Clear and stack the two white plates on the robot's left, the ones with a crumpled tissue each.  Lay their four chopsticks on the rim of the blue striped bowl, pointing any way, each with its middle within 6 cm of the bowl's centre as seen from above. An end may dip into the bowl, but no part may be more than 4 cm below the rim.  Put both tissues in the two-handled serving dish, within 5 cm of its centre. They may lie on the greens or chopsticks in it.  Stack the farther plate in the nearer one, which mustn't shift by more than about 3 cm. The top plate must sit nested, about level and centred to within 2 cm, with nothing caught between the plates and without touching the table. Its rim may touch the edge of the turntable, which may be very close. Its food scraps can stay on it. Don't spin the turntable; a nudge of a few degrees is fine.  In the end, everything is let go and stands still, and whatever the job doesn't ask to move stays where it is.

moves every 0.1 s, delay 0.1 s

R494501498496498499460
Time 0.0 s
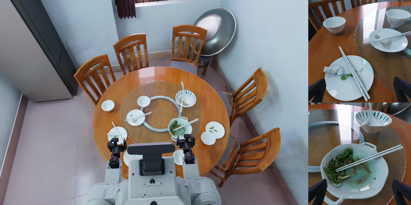C556 R563822390500537593600495502089e561811231 L436823385497537593600502503089e446810226

R492502497493497498460
R484501495490494498460
R482502494487492496474
R479502494485491495489
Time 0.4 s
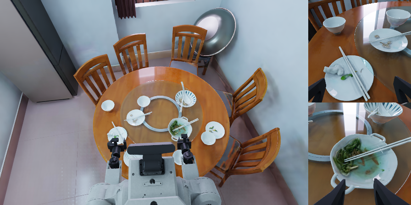C556 R554826385492555583599495513029e564811233 L436823385497537593600502503089e446810226

R479499495485491495500
R479498495486491496500
R479501494491490496500
R490499499493495496500
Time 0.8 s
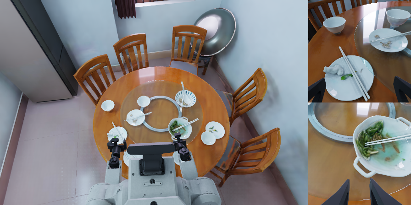C556 R544827382484567572596495526027e573812238 L436823385497537593600502503089e446810226

R488501497489495495500e661463574
R481503493483491493500e674452603
R472505489478487491500e670444626
R464510480473484489500e660437642
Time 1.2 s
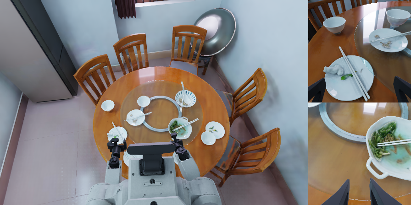C556 R535825382478569569595499532027e591810249 L436823385497537593600502503089e446810226

R473515476473485487500e647433637
R473520470471483484500e630431641
R473525465470481481500e613430644
R479528463470481480500e599428641
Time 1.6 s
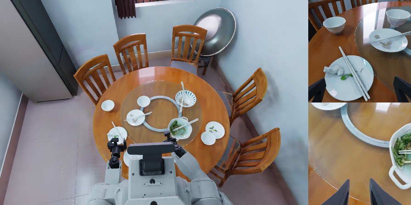C556 R523824380470573561591503541027e605807265 L436823385497537593600502503089e446810226

R478530461471480478500e582430639
R476532459472479477500e568432638
R474533458473478477500e555433638
R470534458476478477500e543437633
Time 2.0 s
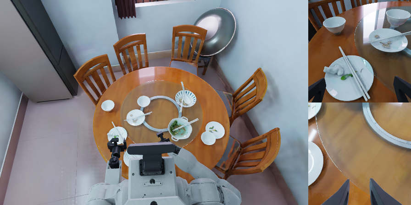C556 R511825375465579550586505552027e614802282 L436823385497537593600502503089e446810226

R467534458479478478500e531440629
R463534458481477479500e520444626
R473532462484480480500e519442619
R469532464489482483500e511449608
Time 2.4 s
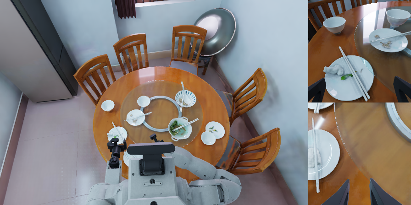C556 R501827369463584540579506561027e616798297 L436823385497537593600502503089e446810226

R464531465493484486500e503456599
R459530467497485490500e496463589
R467526473499488491500e496464580
R463524476504491496500e491474566
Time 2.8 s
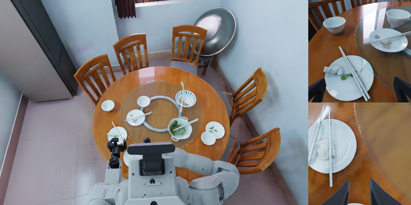C556 R493832361463587532573506568027e615793311 L436823385497537593600502503089e446810226

R457520480509493501500e486485549
R457515484512495504500e483495534
R460512491513497507500e481506515
R470508498510500508500
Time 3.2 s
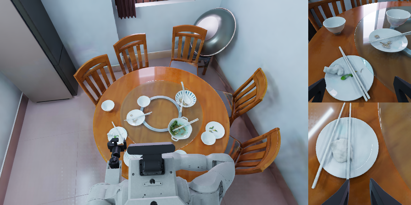C556 R478838351455581538567502574027e611791321 L436823385497537593600502503089e446810226

R482508504508502506500
R489511501505501503500
R496512502503501501500e495511485
R499510506e496511483
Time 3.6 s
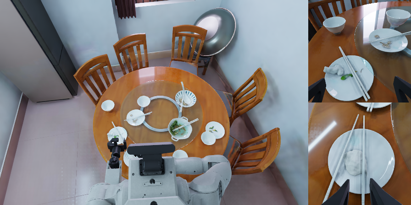C556 R472841351450574544568502574027e607795319 L436823385497537593600502503089e446810226

R503513504
R503513502
R503507507
R502506507e499506488
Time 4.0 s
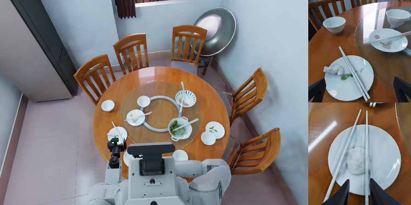C556 R472846349450575544568502573027e606798314 L436823385497537593600502503089e446810226

R503507508e498507485
R503509503
R502508499
R502502505
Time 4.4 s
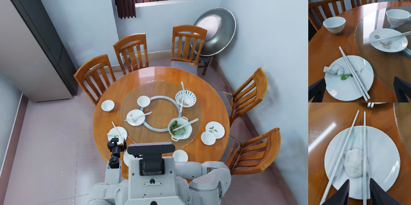C556 R472848350450575545568502573027e606800311 L436823385497537593600502503089e446810226

R502500507
R503500507
R503499506
R502499504
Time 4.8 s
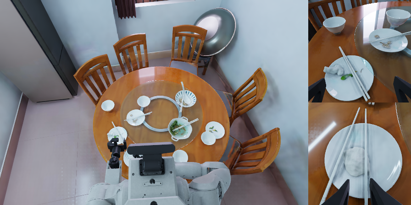C556 R472848350451575545568502573027e606800311 L436823385497537593600502503089e446810226

R502500502
R502500502
R502500502
hold
R502510504
R504520506
R505518505
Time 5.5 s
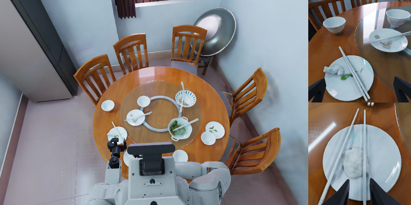C556 R472851353450574546569501573027e606800311 L436823385497537593600502503089e446810226

R504516502e499504489
R502514501e499506487
R502517498
R502517495
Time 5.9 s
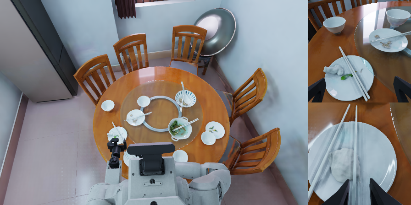C556 R474857355451574546569500573027e606801309 L436823385497537593600502503089e446810226

R500510497
R499507499
R498508499
R498508498e497505492
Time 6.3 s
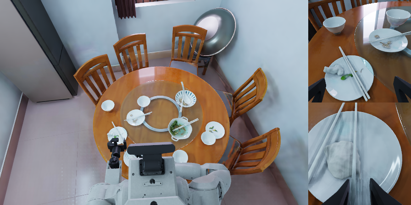C556 R475860355452574546569500572027e606801308 L436823385497537593600502503089e446810226

R497508497e496505491
R498507495
R498504497499500501472
R499501498499500500472
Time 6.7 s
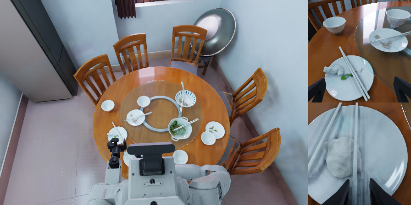C556 R474862354451574546569501572012e605802306 L436823385497537593600502503089e446810226

R499501498499500500487
R498500498500500500495
R498500498500500500495
R498500499500500500495
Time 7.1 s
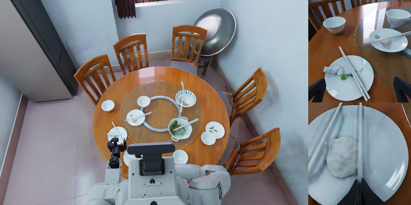C556 R474862354451574546569501572005e605802306 L436823385497537593600502503089e446810226

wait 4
R499491499
R500482499
R502470501
R505463505
R508471507e508497496
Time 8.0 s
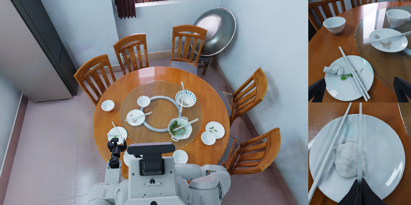C556 R474853354451575545569501573005e606802306 L436823385497537593600502503089e446810226

R513475512e510495496
R516476513499501501495
R520476513
R514484509
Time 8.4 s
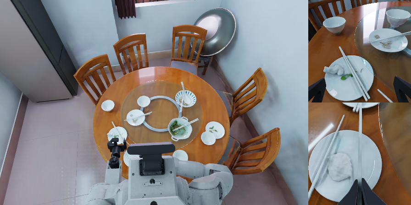C556 R479843359451575545569502572005e609800307 L436823385497537593600502503089e446810226

R515482514501501499495
R517479516 Le494500500
R520474518 Le494500500
R517483516501501500495
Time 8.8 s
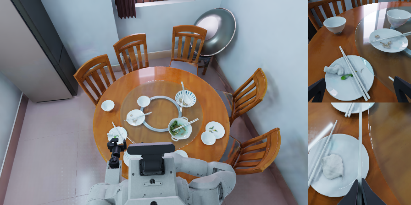C556 R484835366452575545570502572005e613796309 L436823385496537593600501504089e445810226

R518487516 L500500500500500500460
R520485518500501500495e517481513 L500500501499500500460
R523482521e520477515 L500501501498500500463
R520485521 L500500501499500500484
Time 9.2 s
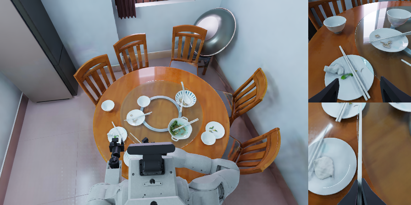C556 R490830372452575545570503571005e619791312 L436824385496539592600501503040e445810226

R521488522502502499495 L500500501499499500500
R522491520500502500495 L500501502497498499500
R525491523e518477509 L501501502496498499500
R521493519e516478510 L501499503
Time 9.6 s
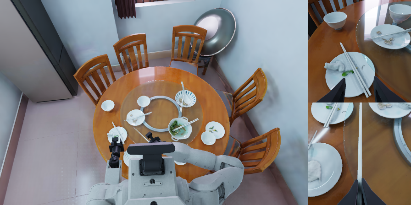C556 R497826380452575546571503570005e624784316 L435825385495542590600502505037e445811227

R523493525502502499495 L501500503498499499500
R525496526501502500495 L500502503495498499500
R528499527 L500502504494497499500
R524501519500502499495 L501499504497498499500e498503507
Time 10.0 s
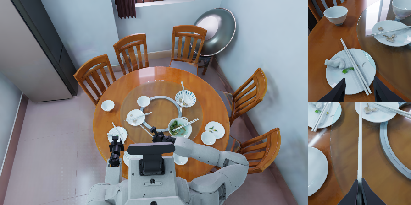C556 R505825389453575547572502569005e628778318 L435826386493548587600502507037e446812230

R523498521500503499495 L502499504497499499500e497503507
R524498523e510483505 L501502503495499499500
R526498527500502500495e511481506 L499502504494497499500
R525497524502503499495 L500499504497498499500
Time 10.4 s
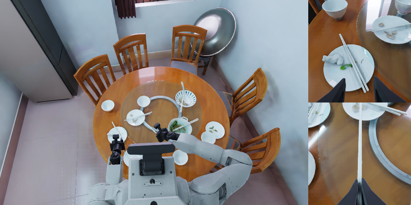C556 R512825398454575548574502567005e631773319 L436827387492554584600500510037e447813233

R523498521 L501500504497498499500e500503509
R522499522500501500495 L500503504495497499500e499504511
R528500527 L500503504493497499500
R524499521 L501499505496498499500
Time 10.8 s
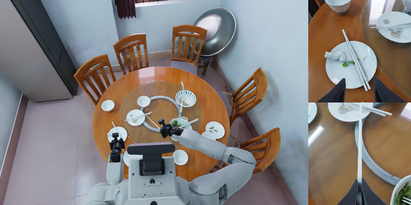C556 R520825407455575548575502566005e634769321 L435827388489559580599500513037e448815237

R523497521501502500495 L500501505497498499500
R524498523500502500495 L501504504495497498500e502504512
R528498528 L501506504493496498500e502504515
R523497522 L501501505496498499500
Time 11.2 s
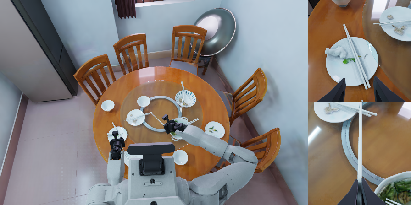C556 R528825415456575549576502565005e635766321 L435829389487565575598498518037e448816242

R522497521501502500495 L501500506497498499500
R523498522501502500495 L500503505495497499500
R528499527 L501505506494499500500e442500519
R522499520 L494501506496499502500e455499516
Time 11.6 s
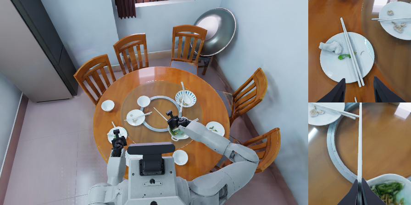C556 R536825424457575550577502564005e636764323 L438830390487570570598496522037e441817247

R522497520500502500495 L493501507496497501500e475500516
R524497522500502500495 L496503507496496500500
R528498528 L503504507495497498500
R521497521 L502502505497498499500e493501513
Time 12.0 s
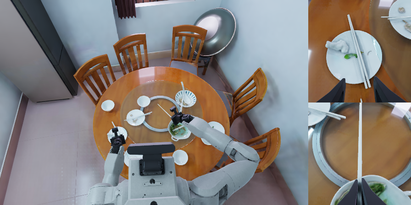C556 R544825433458575551578501562005e636762324 L435832392484575564596497528037e431817252

R519497520501502500495 L500502507498497500500
R521498522 L496504507497495500500
R527499527500502500495 L499507508495494498500
R520497521 L501502507498497499500
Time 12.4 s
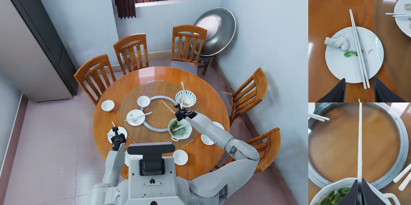C556 R553825442460576552580501560005e635761327 L434834394480578559594499534037e431818257

R516495520501502500495 L502502508499497499500
R517497522 L501506508497495499500
R523498528501501501495 L502509508497493499500
R519497521 L504505507498496499500
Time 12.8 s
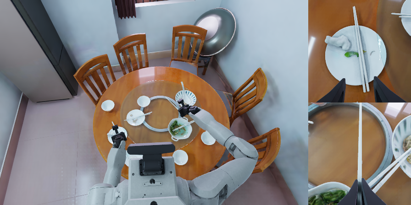C556 R560824451460575553581502559005e634760330 L434836397477580556592499539037e436819261

R518497520501502500495 L502506506500496500500
R519498522 L501509507500495501500
R524499527500501500495 L499512509501494501500
R518496520 L503508506501496499500
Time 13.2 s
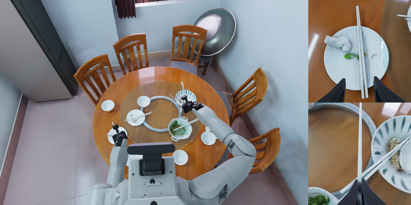C556 R568825460461575553582502558005e632759333 L433839399472579554589500546037e443820264

R516498520501502500495 L503508504e519500501
R515501520 L501509504501498500500e521500500
R516503521 L503510502500497500500
R514501517 L503510501
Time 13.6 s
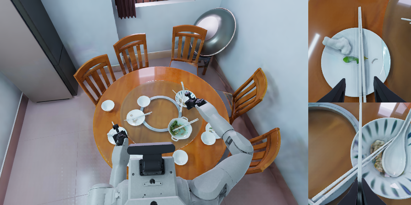C556 R575825468462575554583501556005e629759337 L434842400471579554588500548037e448820265

R508499511501501500495 L502505502
R502505505 L500505501e510500499
R499510501 L500505501e511500499
R497511500 L500507499
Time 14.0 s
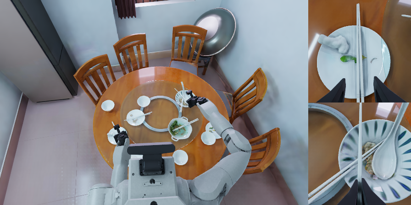C556 R577825471463574556583500555005e627759339 L433844401469578554587501549037e450820265

R499511499 L502506500
R500510499 L502505500
R500509499 L502505500
R499508499 L501505501
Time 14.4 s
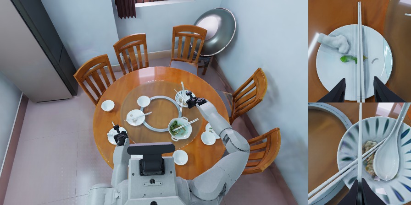C556 R577829471463574556583500555005e626760340 L433846401470579554587500548037e451820265

R499509499 L500504500e507500499
R499506499 L500503500e507500499
R499503499 L502502499
L502502499
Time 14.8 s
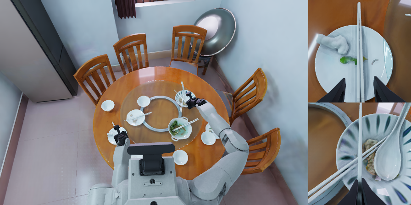C556 R577831471463574556583500555005e624761340 L433846402469578555587501548037e452820265

L501501499
L501502499
L501501499
hold
hold
L502501499
L502501499
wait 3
R504508504 L501512499500499499500
R508514508 L501523498
R507512507 L500521497
R500508505 L499518497
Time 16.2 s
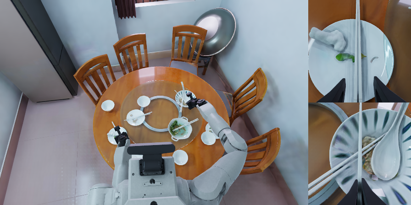C556 R580836472463575555583500555005e623762341 L435854401471579553587499549037e452820264

R498506503 L499516499
R498507503 L499515500
R500505502 L497513499
R501504502 L498511499
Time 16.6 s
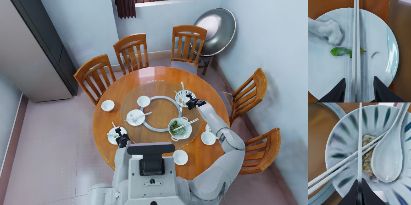C556 R579838474462574556583501556005e621763342 L435859401471579554587498549037e451820263

R500503501 L498506499500499501500e503500499
R499503501 L498505500e504500499
R499504500 L500506501
R499505500 L500508500
